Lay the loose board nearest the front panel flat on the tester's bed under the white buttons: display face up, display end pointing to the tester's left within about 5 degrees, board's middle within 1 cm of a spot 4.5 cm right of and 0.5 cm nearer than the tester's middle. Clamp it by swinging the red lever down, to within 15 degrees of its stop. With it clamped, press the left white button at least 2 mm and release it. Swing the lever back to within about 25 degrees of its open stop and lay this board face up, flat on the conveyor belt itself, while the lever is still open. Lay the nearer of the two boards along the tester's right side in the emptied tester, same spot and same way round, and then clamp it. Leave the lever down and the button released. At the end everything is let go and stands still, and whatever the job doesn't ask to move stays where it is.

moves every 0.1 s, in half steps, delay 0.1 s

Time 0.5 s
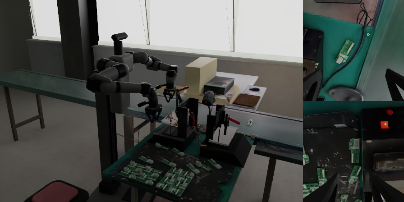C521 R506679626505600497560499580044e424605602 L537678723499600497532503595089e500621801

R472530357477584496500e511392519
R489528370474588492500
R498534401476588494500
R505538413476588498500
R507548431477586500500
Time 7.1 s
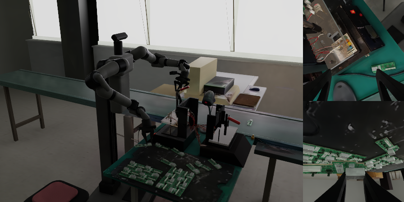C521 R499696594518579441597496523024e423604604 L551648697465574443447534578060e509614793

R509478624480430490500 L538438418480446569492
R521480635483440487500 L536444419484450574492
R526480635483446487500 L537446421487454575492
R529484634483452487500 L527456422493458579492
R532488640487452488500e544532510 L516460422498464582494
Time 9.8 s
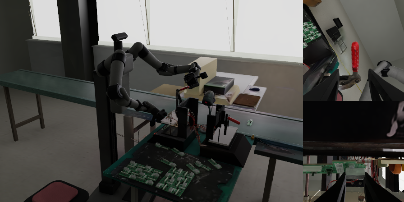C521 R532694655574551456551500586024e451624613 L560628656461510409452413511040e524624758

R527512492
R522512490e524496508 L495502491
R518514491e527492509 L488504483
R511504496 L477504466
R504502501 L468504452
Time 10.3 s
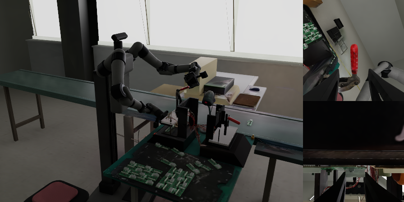C521 R538696653575550456551499586024e455623615 L560627654462511408451413510040e525623758

R499502503499500498514 L465502445
R501502502499500498510e517490505 L468502448
R498502501500500500505e518486504 L475502460
L482504473
R492490503 L491504486500500500495
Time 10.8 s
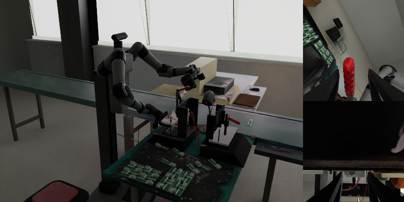C521 R537698654575551457550499586034e457622615 L554627643461511408451413510040e524625752

R479488506 L494504494501500502495
R457476516500498500500 L495504498501500502495
R438470523501496502500e499456492 L497506497500500500495
R433464503505484515495e478410476 L497506497500500500495
R445454477506470523495 L495506498500500500495
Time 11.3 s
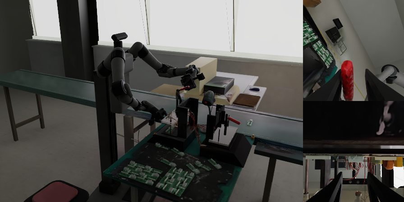C521 R528693659575553461547499588033e454615614 L553627642462511408451413510031e524625752

R455442442506460528495 L497504499500500500495
R454444427505454530495 L497502499500500500495
R455440412501448532495 L497500499500500500495
R466430406499440526495 L498500501500500500495
R475434413497448520495
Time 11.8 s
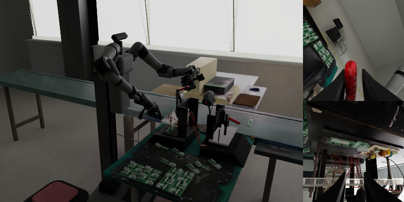C521 R516680649567574499503499600024e435583610 L553628642462511408451413510021e524625752

R485442423495456515495
R488462455497468510495
R492478471499482504495
R496490484501494502495
R498496490500500500495
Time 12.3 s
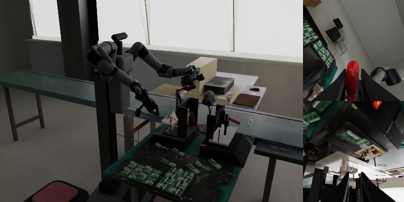C521 R512670637556581517472498596015e425571614 L553628642462511408451413510020e524626752

R502498495500500500495
R501498496500500500495
R501498496500502500495
R501498496500502500495
hold
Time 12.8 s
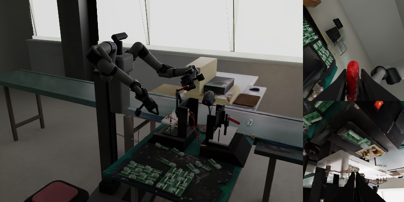C521 R513669636556581517472499596001e425571614 L553628642462511408451413510020e524626752

hold
hold
hold
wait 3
L499496504496502489500
L497492510492504479500
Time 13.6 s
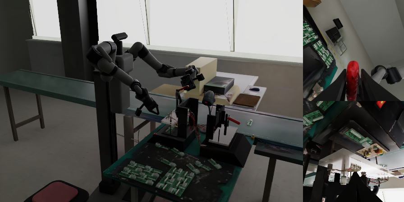C521 R513669636556581517472500596000e425571614 L553628642462511408450414510020e524626753

L483484517481506454500
L470480524472506434500
L458486530465510421500
L454498532464510417500
L448512534465510415500
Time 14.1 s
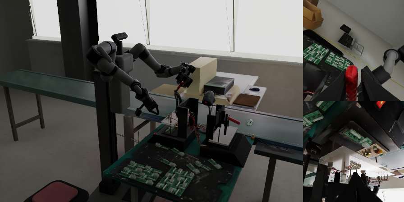C521 R513669636556581517472499596000e425571614 L545623646462510408416455530020e520630764

L450528533467510416500
L455540533467510416500
L458546530467510414500
L466556525469510414500
L478558521469508415500
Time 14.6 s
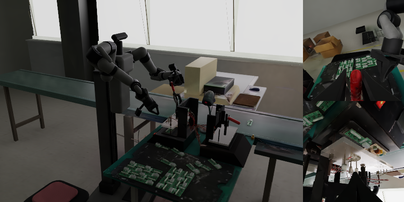C521 R513669636556581517472499596000e425571614 L533626653461508408417539539020e510639776

L486562516467508416500
L493566511467506414500
R512504509 L504564505467506414500
R523510517 L510558498463506416500
R545514524 L519554493465506421500
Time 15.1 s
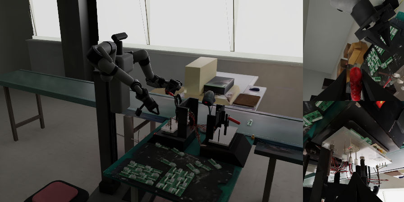C521 R514670637556581517473499596000e427571614 L528641657459511409477595522020e502651769

R558516526 L519548489468506429500
R568514529 L517532488476504451500
R563520533 L512520487483502472500
R554526527 L508510493493500486500
R549526523 L507506495e502498506
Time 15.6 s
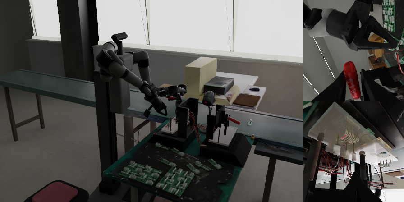C521 R528674642556581517473499596000e440576612 L530649655459510409525597499020e497662748

R535524515 L506506500e510492528
R528522513 L507512502504496501500
R515512507 L510508498506496498500
R508502504 L508508497
L506504498
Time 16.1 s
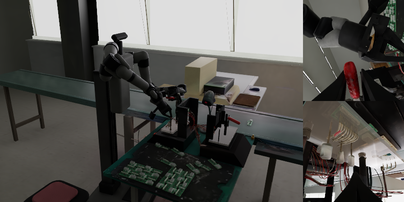C521 R534679645556581517472499596000e448581612 L530650655460508409524597498020e497661750

R504498499 L504504499
L502504499
hold
hold
hold
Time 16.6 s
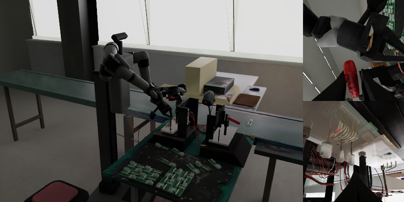C521 R535678645556581517472499596000e448581612 L531650655460509409524597499020e498661750

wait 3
R501504497
R502510495
R502512495
R501510502
R501508504
R501510504
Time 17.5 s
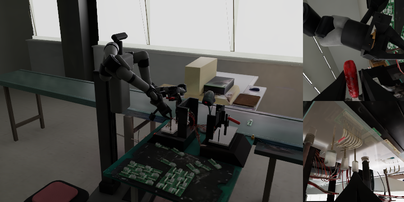C521 R534681644555582516473499596000e449582612 L531650655461510409525597500020e498661750

R501510504
R501510504
R501508504
R501508504
R499508504
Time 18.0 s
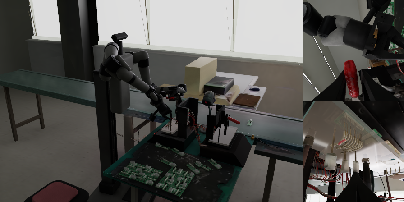C521 R535682644556581516473499596000e449582611 L531650655461510409525597500020e498661751

R499508504
R499508504
R499508504
R499508504
R499508504
R495494504
R490482502
R478466493
R469456486 Le513488523
R440470471 L496494501504498511500e524474553
R415488460 L492486507508498521500
R404508439499492503500 L489470510519496546500
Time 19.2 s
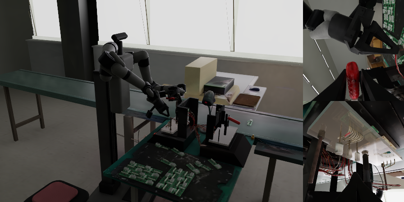C521 R527675640556581516473500596000e441577612 L530650655461509408519598502020e500657757

R404516429498486505500 L486460509528494566500
R425534427495474508540 L491446510534492577500
R440552428494464513540 L498440507536490583500
R474570458494450513534 L509436501538490586500
R496582489494440513514 L516436496537490584500
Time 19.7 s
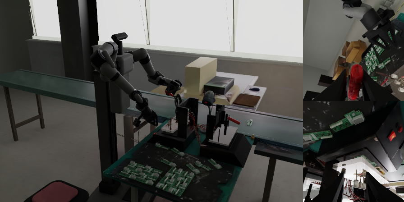C521 R508683622546586523452502588035e434576613 L528640656461510408455585528020e507642775

R512584515495442510500 L524440489535490585500
R525574523495444508500 L531442485535488585500
R543550525496458501500e622530549 L543450478537488584500
R541544532502472499500 L552454475537488584500
R510542526505486502500 L556464471535488585500
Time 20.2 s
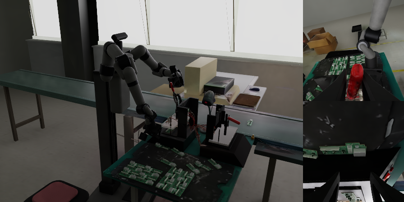C521 R511702622530590532422503563042e463584619 L534628652459510409410514542020e515627778

R486544514502492506500 L559474470536486583500
R490520508501494504500 L562488467538484582500
R495506504 L563498469539484584500
R495500504 L559514470538486582500
R494500500 L554524472539488579500
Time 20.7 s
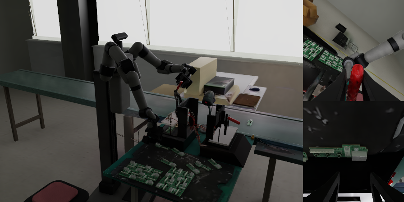C521 R512708625528590535420501560042e467589620 L547625645459508409430434526020e523620764

R494500502 L545524490532490559500
R494500502 L534520507523494539500
R496500501 L536512547512498510519
L542510581507502489519
L516518590516522467510
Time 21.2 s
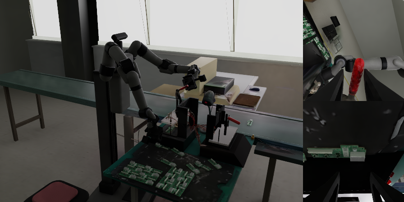C521 R512708625527590535419501559042e467589620 L557628648460510409458410509032e526615754

L483530576529538451500
L455524563540556434500
L445528565549566423500
L447530564549570418500
L453528558543572419500
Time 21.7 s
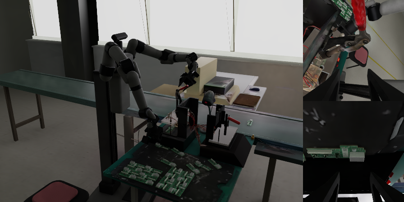C521 R512708625526590535419501559042e467589620 L549637667444559442422438513038e526598760

L454538544536576419500
L458546532529580421500
L458554513523586428500
L458558500520590431500
L456560490515594431500
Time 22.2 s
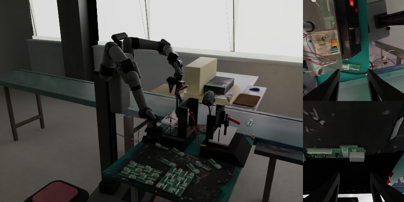C521 R511708625526590535419501559042e467589620 L537650676479598497424485563038e522581759

L456560484514596433500
L463560479511594430500
L463564473508594429500
L465570462499592426500
L473574448491588422500
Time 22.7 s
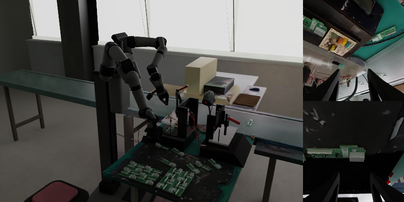C521 R512708625526590535419501559042e467589620 L527668674543590502494500600038e519575745

L475574443487576428500
L477568436482570434500
L492560437484546461500
L506560453495522487500
L525538463496508495500
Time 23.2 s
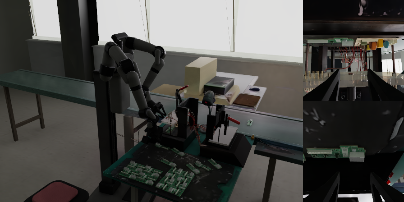C521 R511708625526590535419501559042e467589620 L525686663573557463547497588038e516588720

L522526477e517542530
L505514485e515528529
L500508500
L503506508
L502504506
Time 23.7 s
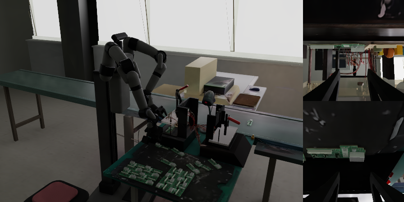C521 R511708625526590535419501559042e467589620 L529690657573555460549499587038e519595723

L502502506
L502502506
L501502504
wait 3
R499510503 L508510499
R500520506500498500500 L518520496497500497500
